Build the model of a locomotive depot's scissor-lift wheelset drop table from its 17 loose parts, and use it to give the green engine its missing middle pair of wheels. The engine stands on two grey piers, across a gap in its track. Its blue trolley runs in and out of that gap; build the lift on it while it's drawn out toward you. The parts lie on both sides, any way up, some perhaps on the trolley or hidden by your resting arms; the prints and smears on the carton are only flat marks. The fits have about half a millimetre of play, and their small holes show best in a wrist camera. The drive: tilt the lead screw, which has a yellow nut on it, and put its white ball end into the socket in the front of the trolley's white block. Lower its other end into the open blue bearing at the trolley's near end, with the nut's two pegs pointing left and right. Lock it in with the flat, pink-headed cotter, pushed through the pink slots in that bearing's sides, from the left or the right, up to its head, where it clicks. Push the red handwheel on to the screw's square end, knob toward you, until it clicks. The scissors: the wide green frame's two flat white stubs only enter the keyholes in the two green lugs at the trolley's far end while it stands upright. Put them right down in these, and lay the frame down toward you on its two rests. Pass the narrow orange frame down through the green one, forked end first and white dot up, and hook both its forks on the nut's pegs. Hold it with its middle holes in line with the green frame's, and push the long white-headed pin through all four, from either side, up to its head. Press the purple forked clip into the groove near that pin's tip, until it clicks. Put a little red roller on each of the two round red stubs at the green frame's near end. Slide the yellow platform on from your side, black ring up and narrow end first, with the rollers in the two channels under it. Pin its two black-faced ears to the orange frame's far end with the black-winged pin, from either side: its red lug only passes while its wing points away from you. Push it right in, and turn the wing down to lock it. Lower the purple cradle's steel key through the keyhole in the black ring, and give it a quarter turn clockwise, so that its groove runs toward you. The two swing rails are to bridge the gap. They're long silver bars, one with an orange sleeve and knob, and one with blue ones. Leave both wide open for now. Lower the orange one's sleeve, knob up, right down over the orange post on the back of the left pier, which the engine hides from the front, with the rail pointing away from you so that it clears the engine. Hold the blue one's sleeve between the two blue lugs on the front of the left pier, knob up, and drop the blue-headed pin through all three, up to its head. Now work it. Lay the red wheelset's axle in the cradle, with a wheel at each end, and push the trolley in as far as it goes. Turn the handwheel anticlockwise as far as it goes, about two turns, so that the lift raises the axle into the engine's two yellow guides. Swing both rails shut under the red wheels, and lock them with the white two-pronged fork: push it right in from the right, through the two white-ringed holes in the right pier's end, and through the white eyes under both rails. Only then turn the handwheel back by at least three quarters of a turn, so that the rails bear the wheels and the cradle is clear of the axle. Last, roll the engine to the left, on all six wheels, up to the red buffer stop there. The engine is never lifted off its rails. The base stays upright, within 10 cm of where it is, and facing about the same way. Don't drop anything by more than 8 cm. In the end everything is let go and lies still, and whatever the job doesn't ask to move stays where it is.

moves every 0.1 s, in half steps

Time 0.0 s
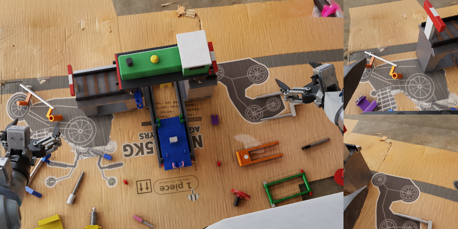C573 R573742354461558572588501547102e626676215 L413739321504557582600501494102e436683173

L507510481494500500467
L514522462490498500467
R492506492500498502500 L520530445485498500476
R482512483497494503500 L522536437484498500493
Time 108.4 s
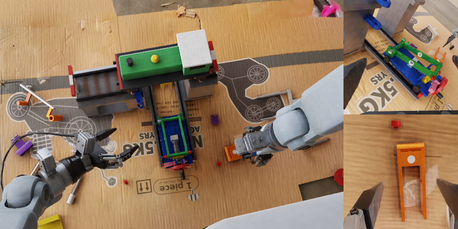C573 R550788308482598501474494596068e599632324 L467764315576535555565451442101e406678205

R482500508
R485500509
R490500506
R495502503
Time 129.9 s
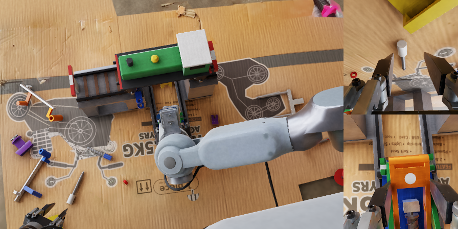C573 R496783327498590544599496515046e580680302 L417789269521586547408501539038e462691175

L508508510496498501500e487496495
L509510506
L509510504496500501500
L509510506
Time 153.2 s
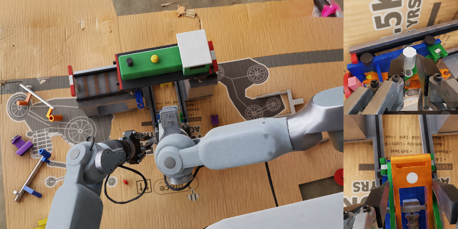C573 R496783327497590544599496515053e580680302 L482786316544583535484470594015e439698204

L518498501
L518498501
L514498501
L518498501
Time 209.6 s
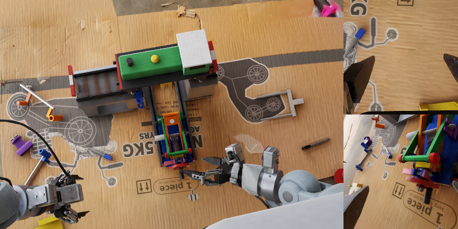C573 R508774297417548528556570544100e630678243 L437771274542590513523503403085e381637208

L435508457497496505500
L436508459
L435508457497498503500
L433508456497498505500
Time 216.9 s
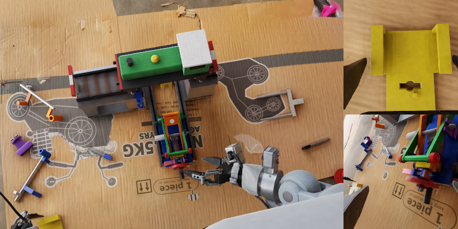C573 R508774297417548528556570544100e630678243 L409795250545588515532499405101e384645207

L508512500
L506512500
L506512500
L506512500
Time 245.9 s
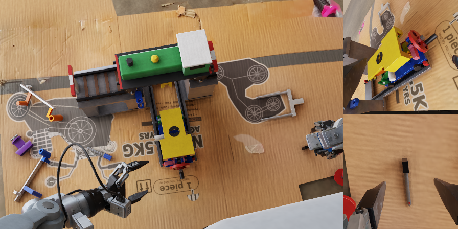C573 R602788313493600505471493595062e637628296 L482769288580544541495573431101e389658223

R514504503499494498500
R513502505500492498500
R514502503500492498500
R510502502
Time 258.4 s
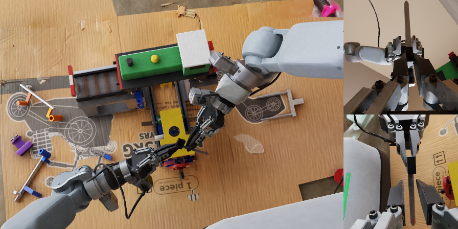C573 R505745302444553436485569571018e602639320 L501742304590482539484570570009e408681231

R511490513
R519484523
R523480531
R527480534
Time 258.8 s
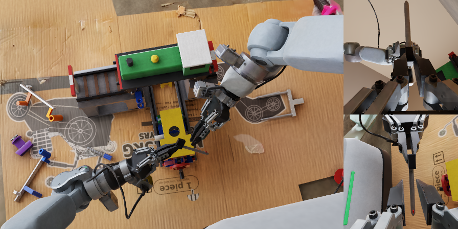C573 R508741305444553436484569571018e604637320 L501742304590482539484570570009e408681231

R529480534
R519488521
R507498512
hold
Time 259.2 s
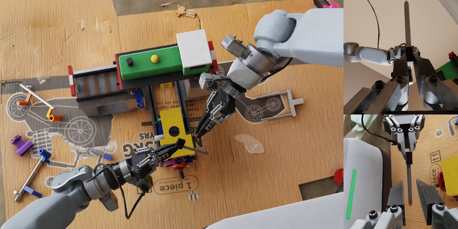C573 R511739309444553437485569571018e606635320 L501742304590482539484570570009e408681231

hold
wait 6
L485514511491494496493
L470528519482488491493
R511494515502502499540 L460544521476484490493
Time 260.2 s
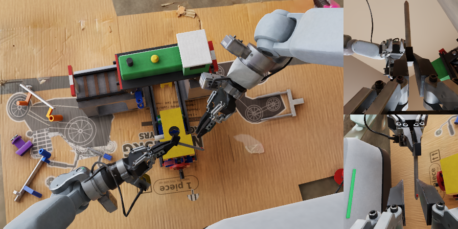C573 R511739309444554437485569571023e606635320 L497745307587481545484576563009e410683231

R519486530504504499540 L457548524474482487493
R510504535511516497540 L454550528474482487493
R496528532517526496540 L454552528474482487493
R485534519517528496540 L452552527474480489493
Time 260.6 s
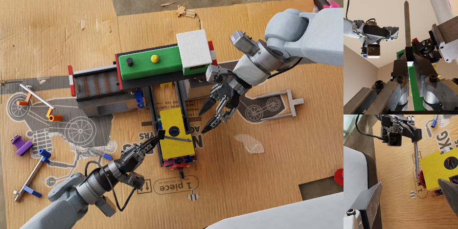C573 R513743317439562450497561579079e611633317 L488754313579483559485588545009e415687230

R480536514517528496529 L452552525474480489493
R479536511517528496514 L452550525472480487493
R479536509517528496505 L452548525472482487493
R479536511517528496500 L452550525474482487493
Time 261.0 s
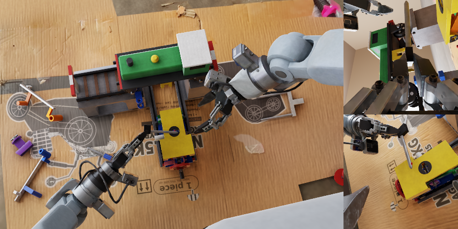C573 R509752322434570473518549586100e617636313 L478764319568489572489596525009e419690229

R477538511517528498500 L452550527474480487493
R479538511517528498500 L454550526474480487493
R482534508515526498500 L460544521476484490493
R485520502509516498500 L472530514485490494493
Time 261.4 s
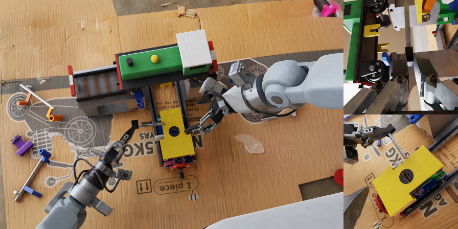C573 R506760325433574495535537586100e619641310 L470773324558497581495600508009e423692229

R487518503509514498500 L480524514489492495493
R485520511511518499500 L483524516489492493493
R483518502508516500500 L486522515491492496493
R485514500506512500500 L488518514494494499493
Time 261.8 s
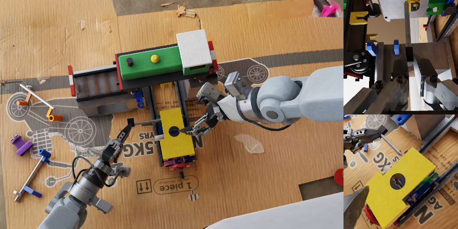C573 R505765327435576507545530584100e618645309 L466777327554501584499600500009e426693230

R489510503506510500500 L493514511
R489508501504508501500 L498510510
R489510501504508501500 L498508510
R490510506504508499500 L498510508
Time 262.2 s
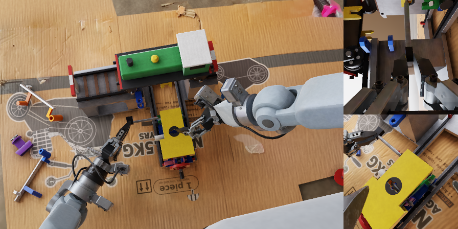C573 R503767328437576514550527582100e617647309 L466779329553501585499600500009e429695232

R491510504504508499500 L500510508
R491506504504508501500 L501508504498500500493
R494502500 L500504502
R496498499
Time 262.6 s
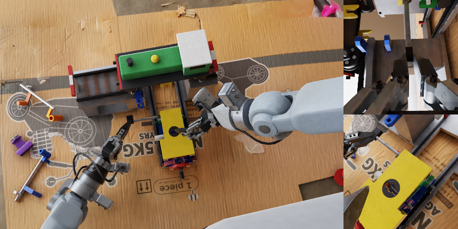C573 R503769329438576518553525581100e616649309 L466780330553501585499600499009e431695234

R496496501
R498496501
R498496501
hold
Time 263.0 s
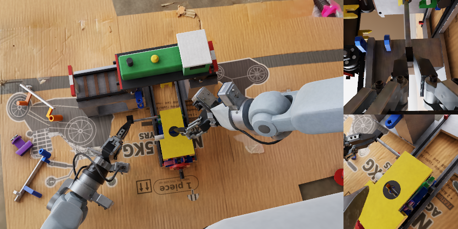C573 R502768329437576518553525581100e616649309 L466780330553501585499600499009e431695234

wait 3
L502502499
L503504495500500498493
L503504497
L502504499
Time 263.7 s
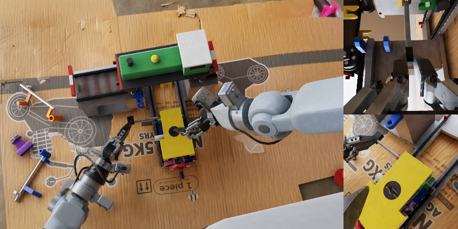C573 R502768329437576518553525581100e616649309 L466781329553501585500600499009e433696234

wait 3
L504500501
L504500499
L508498500
L510500500
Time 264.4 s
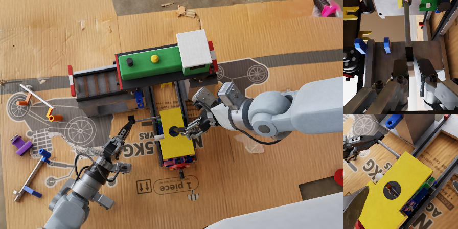C573 R502768329437576518553525581100e616649309 L467781330553500585500600499009e433696234

L510500500
L509502498
L511502499
L510502500
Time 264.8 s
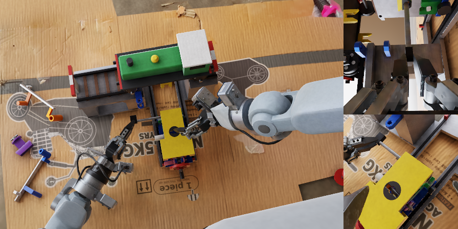C573 R502768329437576518553525581100e616649309 L469781330553501585500600499009e433696234

L512500501
L516500502
L516500500
L511502499
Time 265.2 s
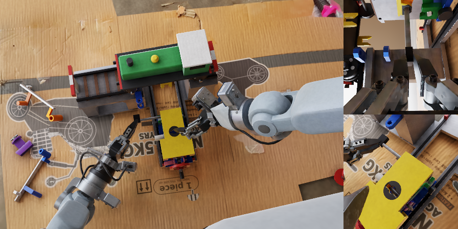C573 R502768329437576518553525581100e616649309 L471781330553501585500600499009e433696234

L515500500
L514502501
L516500500
L513502499
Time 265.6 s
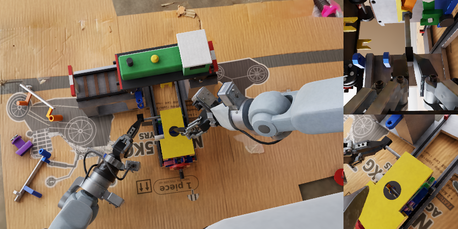C573 R502768329437576518553525581100e616649309 L474781331553501585500600499009e434696234

L513500499
L514502501
L516502500
L513502499
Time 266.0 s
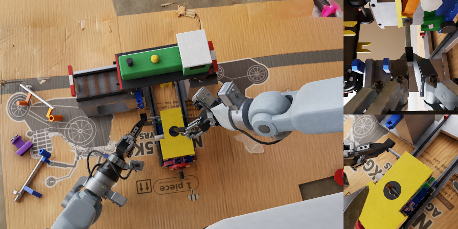C573 R502768329437576518553525581100e616649309 L476781331553500585500600500009e434697234

L512500501
L514500501
L516500500
L513502499
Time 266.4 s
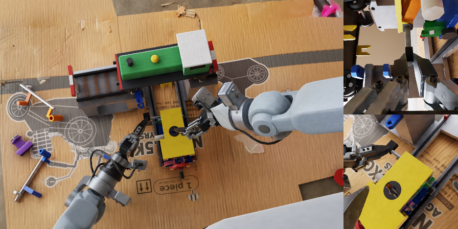C573 R502768329437576518553525581100e616649309 L478781332553501585500600499009e435697234

L515502500
L514502501
L514502501
L513500499
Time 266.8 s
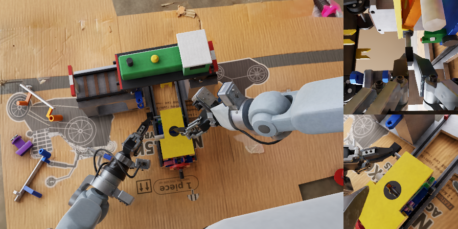C573 R502768329437576518553525581100e616649309 L481781332553500585500600499009e436697234

L515500500
L515500500
L514502501
L512502501e515506498
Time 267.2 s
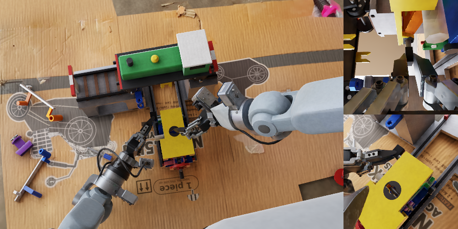C573 R502768329437576518553525581100e616649309 L483781333553500585500600500009e436697234

L514502501
L510502500
L515502500
L512502501
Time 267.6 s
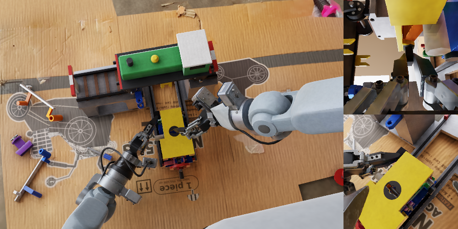C573 R502768329437576518553525581100e616649309 L485781333553500585500600500009e438698233

L506502500
L504500499
L504500499
L502502499
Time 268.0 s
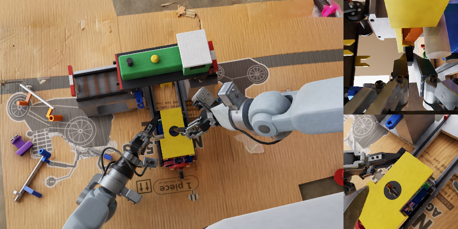C573 R502768329437576518553525581100e616649309 L486781333553500585500600500009e438698233

L502502499
L504502499
L504500499
hold
hold
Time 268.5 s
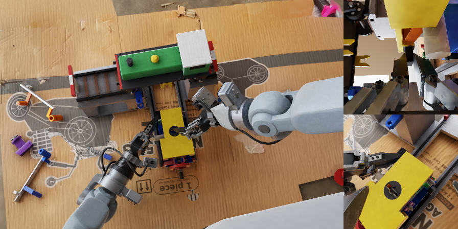C573 R502768329437576518553525581100e616649309 L486781333553501585500600499009e436698232

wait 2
L502500499486500497493
L502502499470500495493
L507498498465500493493
L507496496465500493493
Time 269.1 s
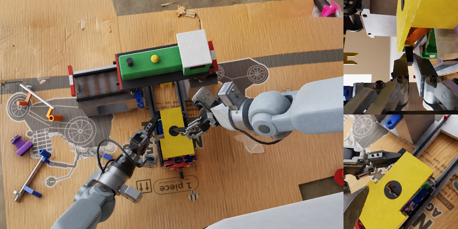C573 R502768329437576518553525581100e616649309 L486781333553515584504598480009e426694226

L505498495465500493493
L505498495465500493493
L505498497465502493493
L505498497465502493493
